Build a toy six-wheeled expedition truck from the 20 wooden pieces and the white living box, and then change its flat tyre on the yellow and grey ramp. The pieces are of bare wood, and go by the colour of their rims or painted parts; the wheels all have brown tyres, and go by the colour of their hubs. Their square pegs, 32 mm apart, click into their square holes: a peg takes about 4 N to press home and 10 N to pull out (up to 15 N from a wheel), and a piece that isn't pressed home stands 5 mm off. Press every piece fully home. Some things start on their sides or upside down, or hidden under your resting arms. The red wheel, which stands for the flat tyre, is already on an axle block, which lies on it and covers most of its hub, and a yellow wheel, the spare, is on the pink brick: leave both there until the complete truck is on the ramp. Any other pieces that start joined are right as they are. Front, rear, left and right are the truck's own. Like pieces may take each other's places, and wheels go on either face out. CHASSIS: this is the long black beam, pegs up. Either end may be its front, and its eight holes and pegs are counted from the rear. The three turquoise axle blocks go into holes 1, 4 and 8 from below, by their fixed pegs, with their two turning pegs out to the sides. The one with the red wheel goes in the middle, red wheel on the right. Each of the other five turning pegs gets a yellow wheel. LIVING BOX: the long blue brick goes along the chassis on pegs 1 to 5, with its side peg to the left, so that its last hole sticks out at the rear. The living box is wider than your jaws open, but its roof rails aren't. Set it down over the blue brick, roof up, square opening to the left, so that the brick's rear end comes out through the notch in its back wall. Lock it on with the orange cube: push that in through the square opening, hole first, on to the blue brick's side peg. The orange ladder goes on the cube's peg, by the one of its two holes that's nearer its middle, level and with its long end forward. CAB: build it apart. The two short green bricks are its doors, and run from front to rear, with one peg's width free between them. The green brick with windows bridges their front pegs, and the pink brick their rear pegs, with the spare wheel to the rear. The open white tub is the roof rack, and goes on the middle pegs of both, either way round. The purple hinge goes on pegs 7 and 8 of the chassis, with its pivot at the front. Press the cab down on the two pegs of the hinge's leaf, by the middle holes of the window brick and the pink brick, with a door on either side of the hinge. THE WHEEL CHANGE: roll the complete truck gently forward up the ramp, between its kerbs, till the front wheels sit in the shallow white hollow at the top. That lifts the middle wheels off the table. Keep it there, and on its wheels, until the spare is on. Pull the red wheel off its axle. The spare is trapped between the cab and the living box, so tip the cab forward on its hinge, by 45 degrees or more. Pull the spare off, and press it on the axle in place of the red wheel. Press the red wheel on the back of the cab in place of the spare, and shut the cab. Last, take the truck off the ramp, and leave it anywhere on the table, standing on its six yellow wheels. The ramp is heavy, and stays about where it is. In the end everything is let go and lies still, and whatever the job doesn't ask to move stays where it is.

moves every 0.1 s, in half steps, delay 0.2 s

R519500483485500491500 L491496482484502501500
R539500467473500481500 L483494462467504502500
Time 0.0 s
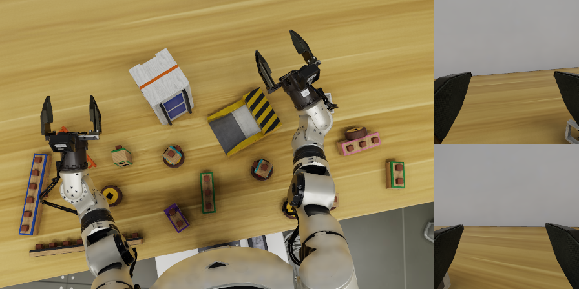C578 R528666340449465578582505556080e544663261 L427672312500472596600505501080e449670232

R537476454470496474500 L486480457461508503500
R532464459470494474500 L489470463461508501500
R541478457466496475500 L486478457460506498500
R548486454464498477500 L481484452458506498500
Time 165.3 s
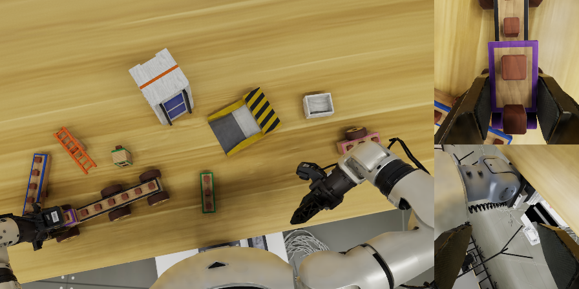C578 R540692254437556446539583540062e577632253 L416707251536592512535499406032e424647213

hold
hold
L498504498
L498504498
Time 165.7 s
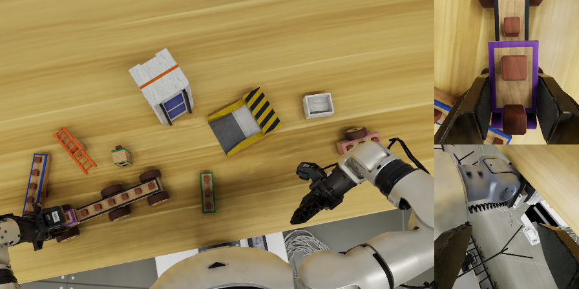C578 R540692254437556446539583540062e577632253 L416708251535593512535499406031e424646212

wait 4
L500502498500498500521
L500502498500498500521
L500502498500498500517
L500496502
L500496502
L500496502
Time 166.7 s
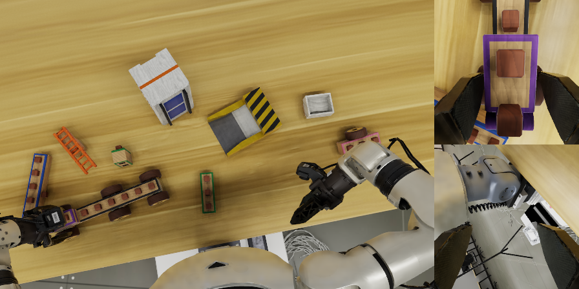C578 R540692254437556446539583540062e577632253 L416709250535593512538498407051e424647212

L497496504
L500496502
hold
hold
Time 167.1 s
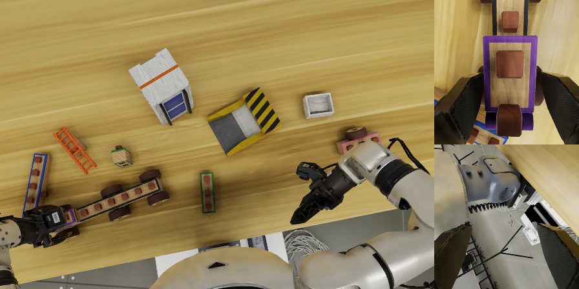C578 R540692254437556446539583540062e577632253 L416708250535593512538498407051e424646212

hold
hold
L500480500
L500458500
L504442503500502498500
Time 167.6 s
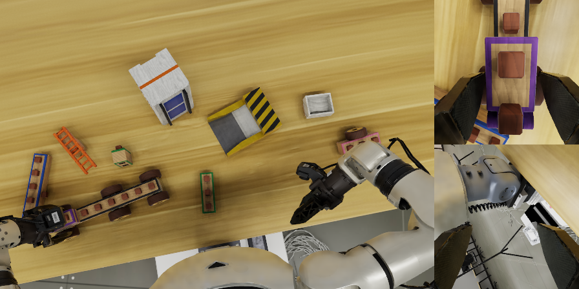C578 R540692254437556446539583540062e577632253 L415707250534593513538499407051e423645211

L507438505
L492444500497506506500
L477452494491510517500
L467472492486514528500
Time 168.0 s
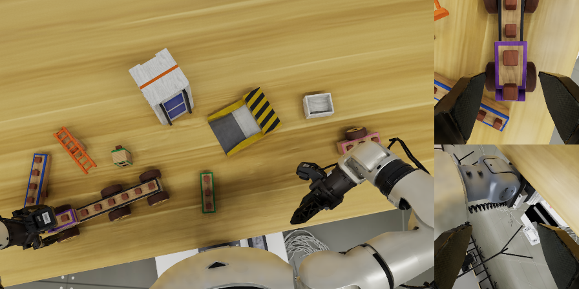C578 R540692254437556446539583540062e577632253 L414697250533594512537499407051e422638209

L463490489483516533500
L465504491483518537500
L466508496485518538500
L467510504486518540500
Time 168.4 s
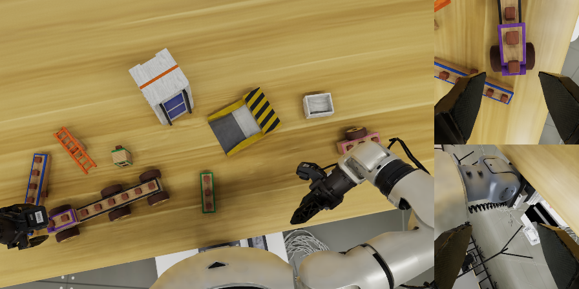C578 R540692254437556446539583540062e577632253 L410693249519598503530497404051e421634210

L466512510488518540500
L466514516490520541500
L466516520492520541500
L464516528494522542500
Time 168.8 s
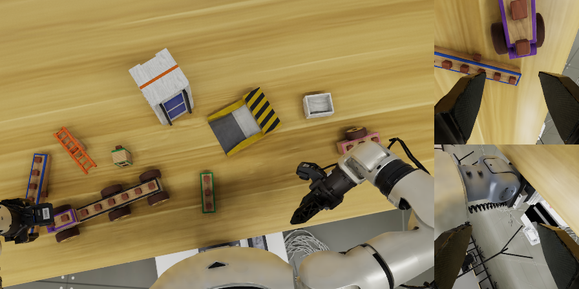C578 R540692254437556446539583540062e577632253 L404695251493600495518496402051e421635212

L461518531496522542500
L461516535496522540500
L461514533497518536500
L464510528499514528500
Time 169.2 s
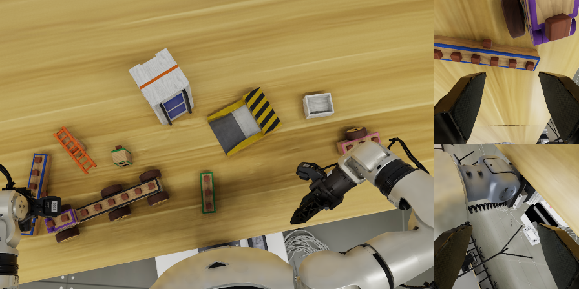C578 R540692254437556446539583540062e577632253 L399699257471595496505497400051e422639216

L468508520499512524500
L474506517501510518500
L481504517499510516500
L484502517500508512500
